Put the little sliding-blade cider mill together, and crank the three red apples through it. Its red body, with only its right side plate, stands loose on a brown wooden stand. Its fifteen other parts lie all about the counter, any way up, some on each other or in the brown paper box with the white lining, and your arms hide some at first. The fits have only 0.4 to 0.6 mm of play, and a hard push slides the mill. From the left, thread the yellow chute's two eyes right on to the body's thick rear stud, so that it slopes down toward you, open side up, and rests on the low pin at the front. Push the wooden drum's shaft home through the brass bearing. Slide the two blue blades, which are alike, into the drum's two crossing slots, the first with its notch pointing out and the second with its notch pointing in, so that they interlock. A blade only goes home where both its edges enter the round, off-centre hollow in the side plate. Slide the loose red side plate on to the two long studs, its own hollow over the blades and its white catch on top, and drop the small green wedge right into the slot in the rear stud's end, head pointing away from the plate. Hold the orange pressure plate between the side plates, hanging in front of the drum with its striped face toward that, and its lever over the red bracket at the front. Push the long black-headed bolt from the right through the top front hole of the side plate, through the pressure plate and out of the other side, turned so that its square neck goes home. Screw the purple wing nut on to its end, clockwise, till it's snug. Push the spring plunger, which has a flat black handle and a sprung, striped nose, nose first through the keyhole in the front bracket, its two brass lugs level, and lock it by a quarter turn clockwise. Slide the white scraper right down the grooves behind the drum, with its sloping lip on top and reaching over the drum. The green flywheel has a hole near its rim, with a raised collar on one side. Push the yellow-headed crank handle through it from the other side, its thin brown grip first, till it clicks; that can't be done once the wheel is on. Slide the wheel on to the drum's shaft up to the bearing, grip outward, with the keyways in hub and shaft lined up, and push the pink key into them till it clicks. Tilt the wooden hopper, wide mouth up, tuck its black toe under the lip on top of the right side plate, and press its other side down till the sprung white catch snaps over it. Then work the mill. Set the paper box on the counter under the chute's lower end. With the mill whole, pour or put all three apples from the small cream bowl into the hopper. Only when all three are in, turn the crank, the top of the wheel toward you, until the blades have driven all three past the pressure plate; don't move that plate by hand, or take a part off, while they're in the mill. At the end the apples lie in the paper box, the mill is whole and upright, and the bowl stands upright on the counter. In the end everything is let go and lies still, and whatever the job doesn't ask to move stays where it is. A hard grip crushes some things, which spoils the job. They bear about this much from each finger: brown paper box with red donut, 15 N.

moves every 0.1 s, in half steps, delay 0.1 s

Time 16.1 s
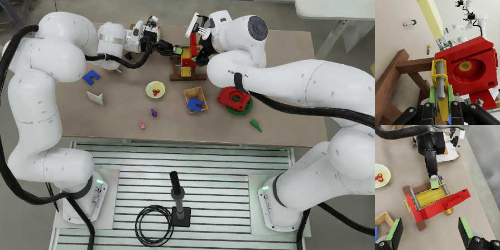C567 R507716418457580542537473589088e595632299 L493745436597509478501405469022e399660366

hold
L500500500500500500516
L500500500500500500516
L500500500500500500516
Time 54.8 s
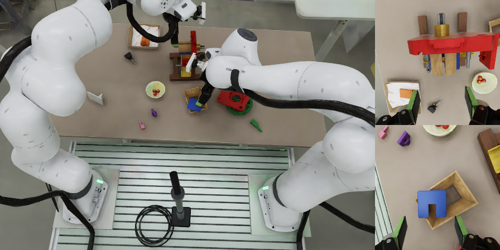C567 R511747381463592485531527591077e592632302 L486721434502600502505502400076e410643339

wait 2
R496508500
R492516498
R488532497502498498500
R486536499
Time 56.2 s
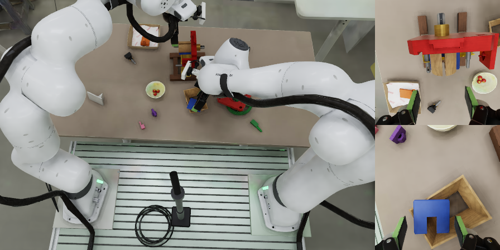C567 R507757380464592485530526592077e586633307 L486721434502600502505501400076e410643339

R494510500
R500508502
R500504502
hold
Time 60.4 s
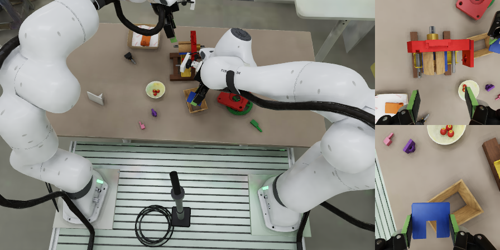C567 R506744380462591485531528591060e592632303 L486714431526595484507481402076e406642339

R499436522489502515490 L504480492485498481500
R497440528491502512490 L500480492485498481500
R496444534491502512490 L500480494485498481500
R498440540491502514490 L500480494485498481500
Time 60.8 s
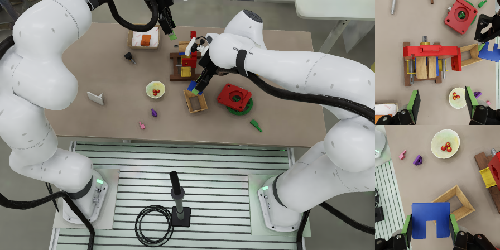C567 R506729386453586479530538588060e594632303 L486709429542586473505468405076e404642340

R497464526494502510490 L500490498491498488500
R495468526494502508490 L502488498491498488500
R492460534492502510490 L504484494489498484500
R492442552489502515490 L500480494485498479500
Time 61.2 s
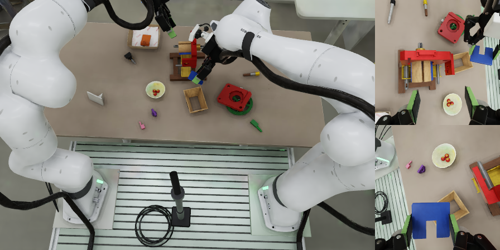C567 R506720393446581477528544585060e593633305 L487705428552579467502461408076e402642341

R498466534492500508490 L496490498491498488500
R491472530494500508490 L502488496491500488500
R486460537493502512490 L506482492489498484500
R489444555489504517490 L500478492485498479500
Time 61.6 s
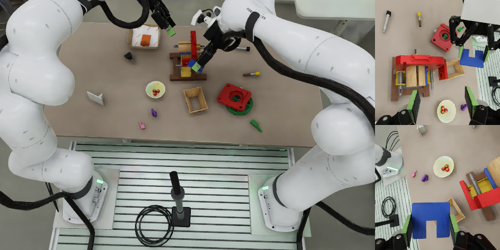C567 R504712400440575473526550582060e589634310 L487702427561570462499453412076e401642342

R496468536492500510490 L494492498489498488500
R486474533494500510490 L500488496489498488500
R478462537491504514490 L506482494487498485500
R480452551489504517490 L500480494485498481500
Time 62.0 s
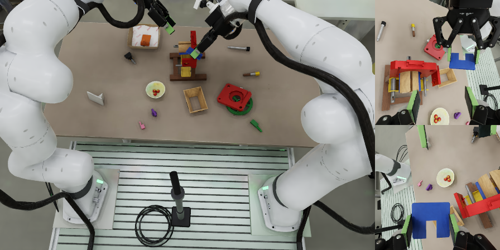C567 R502704408433568470523558578060e586635317 L487698425568559458494446416076e399642343

R490474535492502510490 L496492498491498488500
R479478525492502510490 L502484494489498484500
R473470525491504514490 L504472490483496475500
R483478523493502512490 L501476488481496475500
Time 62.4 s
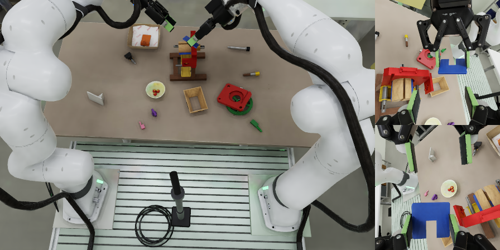C567 R499697414427560467520565574060e583637322 L487694424577545454488439421076e398642344

R494496510 L504488490487498483500
L514490489491500488500
R496498500 L514496491494500494500
R498500504 L508504494
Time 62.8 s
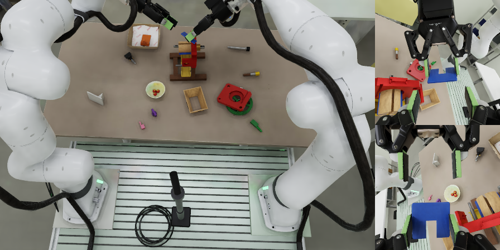C567 R499697415426558466518566573060e581638324 L488692422581534452483435426076e397643344

R498500504 L512504493498500498500
L512504493
L506504498
hold
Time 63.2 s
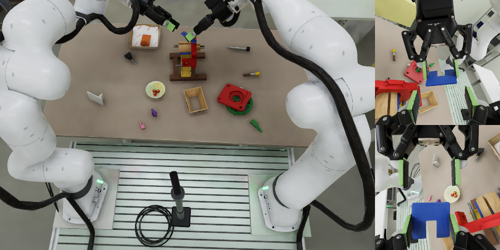C567 R498697415425558467518566573060e581638324 L490693421581532451482435427076e397643344

hold
hold
hold
L506504498
L510506496498500500500
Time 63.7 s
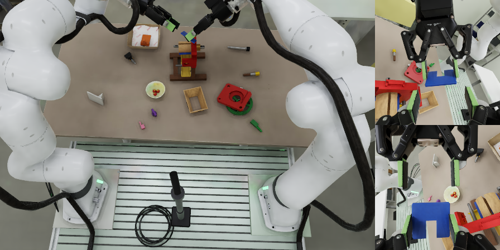C567 R498697416425558467518566573060e581638324 L490692421581533452482435426076e398643344

L518510491496498502500
L520510491
L520508491498500500500
L516504491
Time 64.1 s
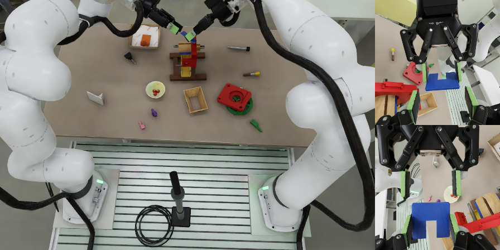C567 R498697416425558467518566573060e581638324 L493694419581532451483433428076e398643344

L512504493
L512504493
L512504493
L510502496
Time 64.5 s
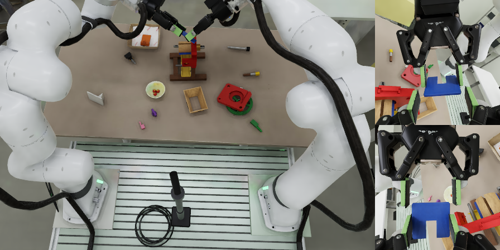C567 R498697416425558467518566573060e581638325 L496695418581532451483433428076e399643344

L508502496
L506502496
hold
L500500500500500500460
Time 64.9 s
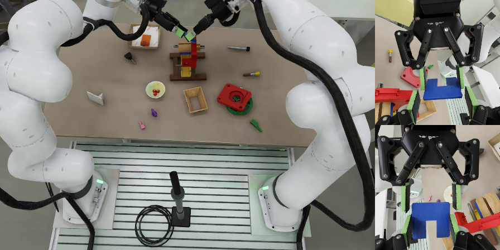C567 R498697415425558467518566573060e581638325 L497696417581532451483433428076e399642343

L500500500500500500460
L500500500500500500460
L500500500500500500460
L500500500500500500460
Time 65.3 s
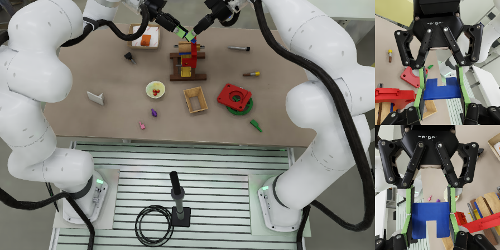C567 R498697416425558467518566573060e581638325 L497696417581532451483433428060e399642343

L500500500500500500460
L500500500500500500460
hold
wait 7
R498500498500500500517
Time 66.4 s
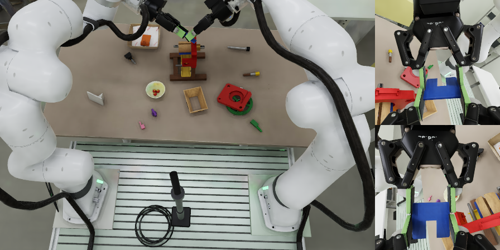C567 R498697416425558467518566573060e581638325 L497696417581532451483433428060e399642343

R500500498500500500517
R500500500500500500517
R502502500502500498510
R504502502
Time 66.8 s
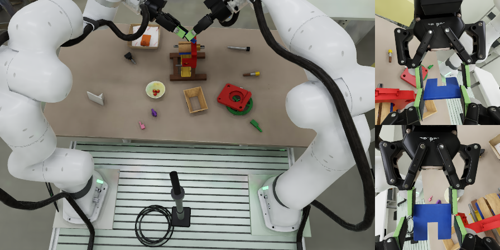C567 R498697415425557467518566573076e581638324 L497696417581532451483433428060e399642343

hold
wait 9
R502498502
R506496502
R518486507
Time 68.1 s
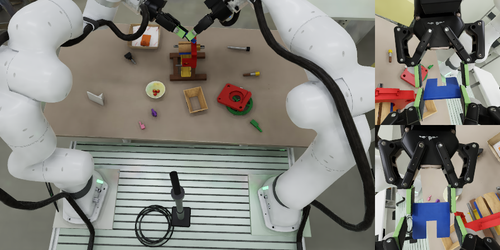C567 R499697416426558467519565573076e582638324 L497696417581532451483433428060e399642343

R529478511
R533474514 L494504500496496500490
R529476513 L488508503492492498490
R514490507 L470516505484486497490
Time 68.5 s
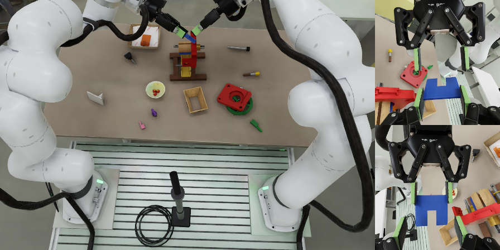C567 R504692418425558468519565574076e583638325 L497696417582531451484431429060e399642343

R504498502 L460522506476482497490
L452528508472478495490
L455530512472478495490
L457530514472478497490
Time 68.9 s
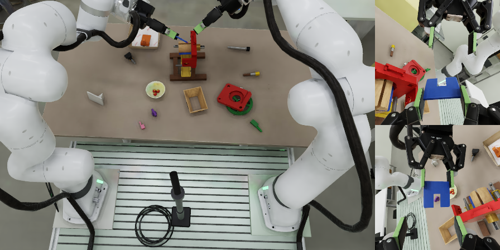C567 R505692418426558467519565573076e583638325 L488701419589520459491420441060e396641342

L457532516472478497490
L459534518472476495490
L463538520472476495490
L471544521474478497490
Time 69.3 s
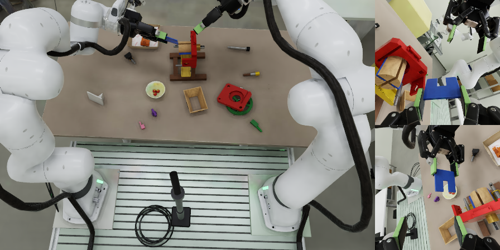C567 R505692418426558467519565573076e583638325 L479708423595510471497409459060e394641342

L475546523474478497490
L481552525472478495490
L485556523472478495490
L495556522474480497490
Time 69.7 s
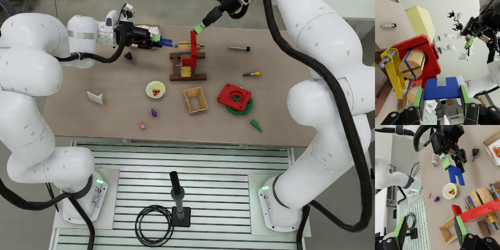C567 R505692418426558467519565573076e583638325 L474719428599502486499402478060e392643345

L501548518478484497490
L505538514484486499490
L504522508492492500490
L510516504494494500490
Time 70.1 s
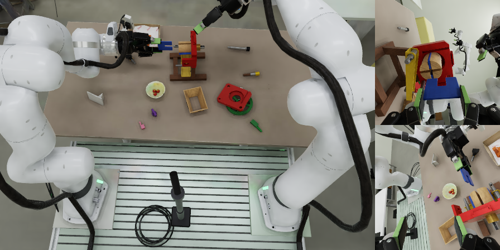C567 R505692418426558467519565573076e583638325 L473728431600499497499400493060e392645349

L514514505494496498490
L514520505492496500490
L512516505494496500490
L508510506
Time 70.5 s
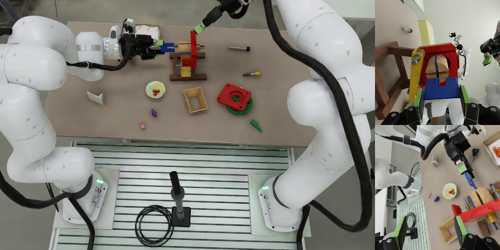C567 R505692418426558467519565573076e583638325 L476732432600498501499400498060e393646350

L512506501
L516506501
L516502503498498500490
L512502501
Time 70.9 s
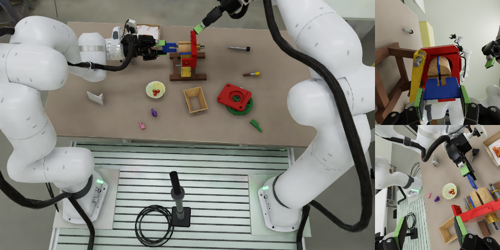C567 R505692418426558467519565573076e583638325 L478732432600498502498400498060e393646351

L504502500
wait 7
L502500500
L504500500
L508498500
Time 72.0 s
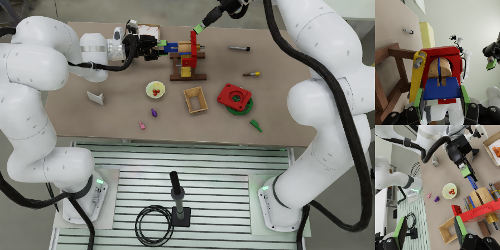C567 R505692418426558467519565573076e583638325 L479733432600498502498400499060e394646351

L512498501
L514498503
L514500501
L510500502
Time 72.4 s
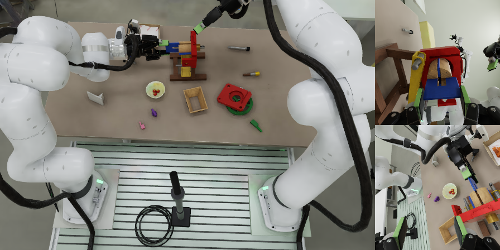C567 R505692418426558467519565573076e583638325 L481732432600499502499400499060e394646351

L504500502
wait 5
L502500500
L502500500500498500490
L512500501
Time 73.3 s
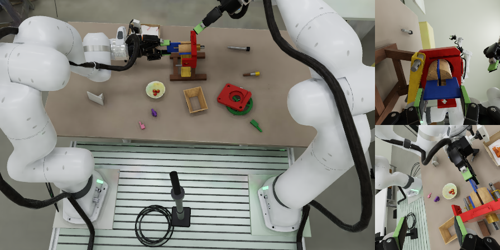C567 R505692418426558467519565573076e583638325 L482732433600498502498400499060e395646351

L520500499
L530498501
L532498503500500502490
L520500503
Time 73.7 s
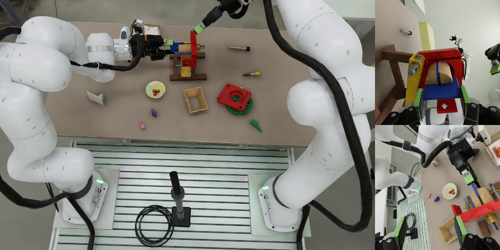C567 R505692418426558467519565573076e583638325 L486732433600499503499400499060e396647351

L516500501
L516500501
L522500501
L516500501
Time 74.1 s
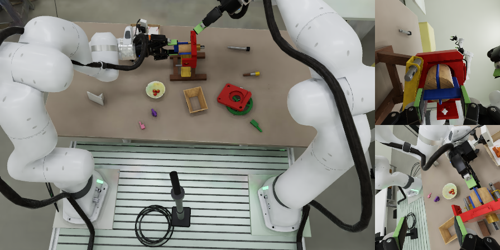C567 R505692418426558467519565573076e583638325 L490732433600499503499400499060e397647351

L512500501
L516500501
L522500501
L522500501
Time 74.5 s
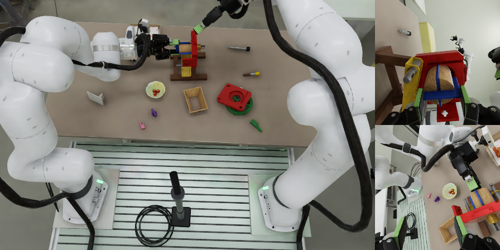C567 R505692418426558467519565573076e583638325 L492732433600499503499400499060e397647351

L518500499
L516500499
L514500499
L512500499
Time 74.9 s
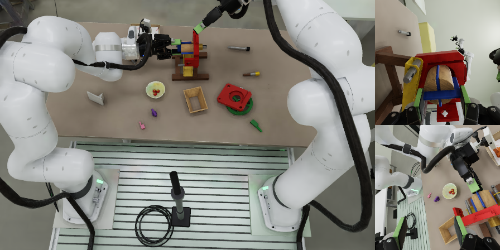C567 R505692418426558467519565573076e583638325 L493732433600499503499400499060e398647352

L510500498
L508500498
L508500498
L508500498
L506500498
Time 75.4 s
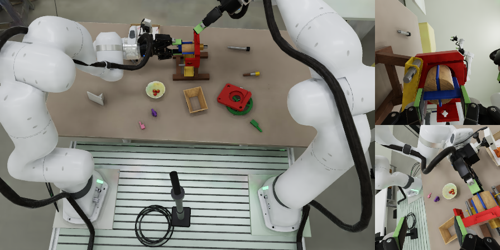C567 R505692418426558467519565573076e583638325 L494732433600499503499400499060e398647352

L504500498
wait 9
L500500498
L496500500
L490500500
L484500501
L484500501
L486502501
L490502500
